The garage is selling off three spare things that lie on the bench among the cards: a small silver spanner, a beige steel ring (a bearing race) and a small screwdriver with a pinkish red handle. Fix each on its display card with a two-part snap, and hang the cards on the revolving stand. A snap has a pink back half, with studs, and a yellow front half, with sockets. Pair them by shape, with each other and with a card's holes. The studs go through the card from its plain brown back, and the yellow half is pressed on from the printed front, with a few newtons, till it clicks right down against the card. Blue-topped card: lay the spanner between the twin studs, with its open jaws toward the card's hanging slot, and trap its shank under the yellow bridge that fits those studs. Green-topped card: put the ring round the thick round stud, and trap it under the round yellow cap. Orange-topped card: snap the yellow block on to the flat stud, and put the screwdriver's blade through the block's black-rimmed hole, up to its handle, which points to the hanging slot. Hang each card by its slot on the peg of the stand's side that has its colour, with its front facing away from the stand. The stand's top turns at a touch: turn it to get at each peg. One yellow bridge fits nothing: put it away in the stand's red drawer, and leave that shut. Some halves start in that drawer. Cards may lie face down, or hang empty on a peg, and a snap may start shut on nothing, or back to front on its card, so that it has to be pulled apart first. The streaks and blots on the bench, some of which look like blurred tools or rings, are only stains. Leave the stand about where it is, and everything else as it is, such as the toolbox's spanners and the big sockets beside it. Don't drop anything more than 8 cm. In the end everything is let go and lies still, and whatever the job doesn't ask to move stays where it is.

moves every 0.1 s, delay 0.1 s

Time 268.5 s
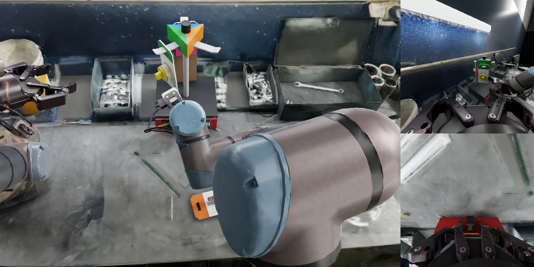C555 R500707403498582557400500497040 L430644390559535573578500437087

R500499503
R500498501500500500507
R500496498500500500507
R501493494500500500519
R501489490501500500519
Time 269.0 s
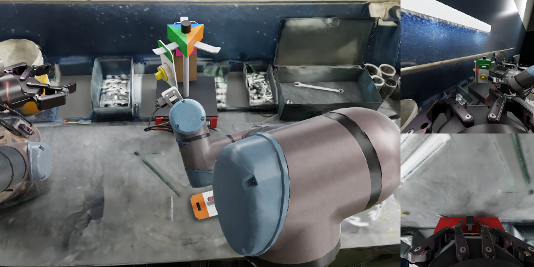C555 R500706403498582557400500497043 L430644390559535573578500437087

R501486486501500500527
R500484484500500500525
R500483483500500500528
R500482483499501500524
R500482483498506501519
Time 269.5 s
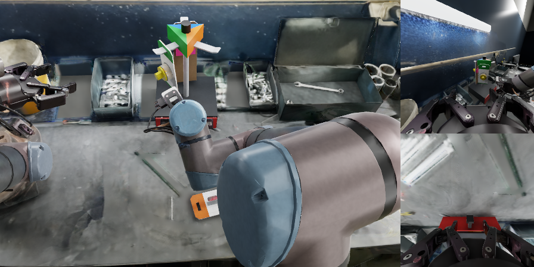C555 R500703400498582557400500497070 L430644390559535573578500437087

R500481483496510503515
R500483485495513504507
R500485487495514504500
R500488492496511503500
R500491495497508502500
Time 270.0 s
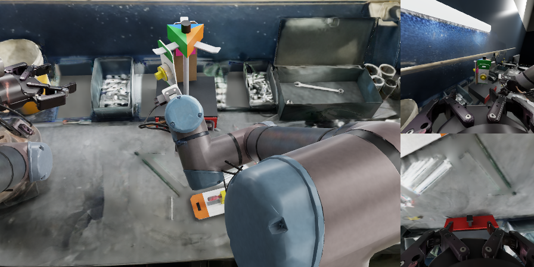C555 R500698395501584554400497506087 L430644390559535573578500437087

R500494498499504501500
R500496499
R500497500
R500497500
R500498500
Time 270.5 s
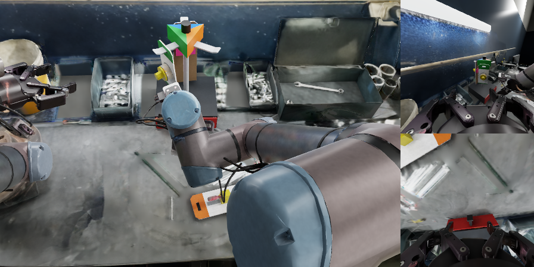C555 R500697394503585552401496511087 L430644390559535573578500437087

hold
hold
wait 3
R501501498499501500500
R503502494498504501500
R508503488497509502500
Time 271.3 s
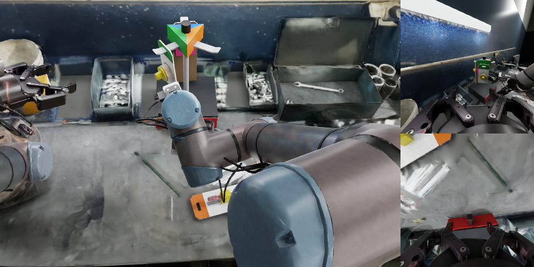C555 R500696394503585552401496512087 L430644390559535573578500437087

R513505480495515503500
R519506472493521504500
R524508464492527505500
R528508457491532505500
R532508451491536504500
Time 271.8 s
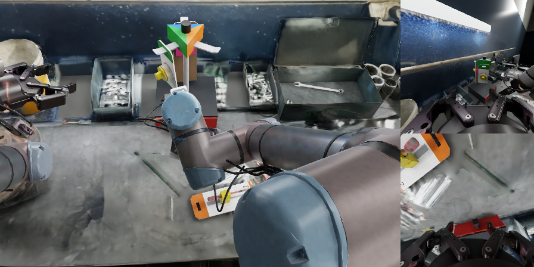C555 R505698388508588546404494528087 L430644390559535573578500437087

R536508445492539503500
R538507441492542502500
R540506438493543500500
R541504437495543499500
R541503437496542498500
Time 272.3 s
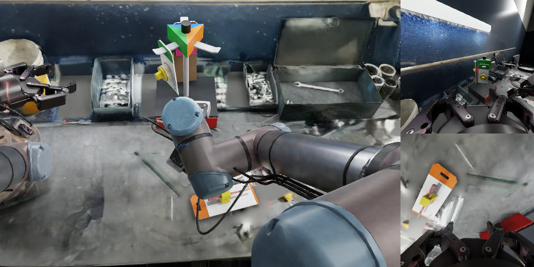C555 R516700372522592532423496564087 L430644390559535573578500437087

R539501438497540497500
R537500442498537496500
R533499447499534495500
R529499454500529495500
R524499462500524495500
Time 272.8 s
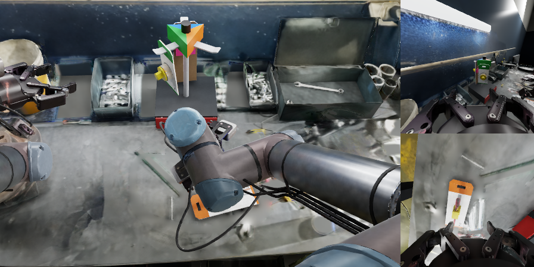C555 R528700355535592518455500589087 L430644390559535573578500437087

R518499472501517496500
R512499482500511497500
R507499489500506498500
R503500495500503499500
R501500497
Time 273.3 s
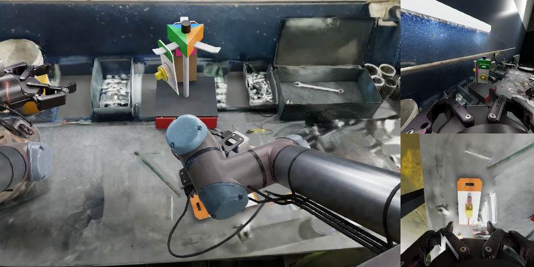C555 R533700347541590512471501596087 L430644390559535573577500437087

hold
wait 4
R500502500
R500504500
R500508501
R500512501
